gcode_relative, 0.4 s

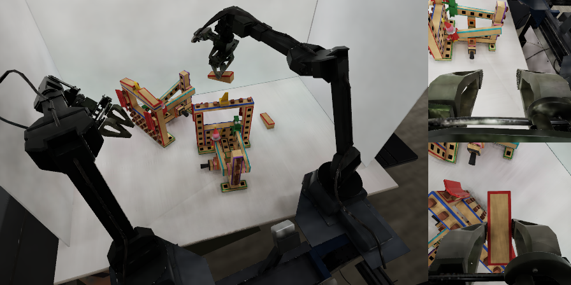R 495 -124 299, 15 8 -99, 62 -78 3, 31. L 327 235 312, -38 -69 -62, -92 30 24, 44. Camera -220 190 828, 60 -24 -76, -38 -92 -1

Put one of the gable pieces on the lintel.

T1 G91 G1 X-43.6 Y65.6 Z-1.7 A2.8 B-2.4 C28.3 S0.0
T2 G91 G1 X0.0 Y0.0 Z0.0 A0.0 B0.0 C0.0 S44.2
